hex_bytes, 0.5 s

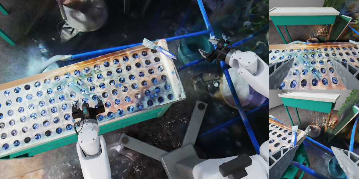R 357 1289 512, -59 55 59, 72 5 69, 74. L -213 1224 222, -18 57 80, 97 -1 23, 83. Camera 1465, 0 98 21, 100 0 0

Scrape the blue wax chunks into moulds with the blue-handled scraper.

7696249E990382A7D923E7B94EF6C68918067AD000
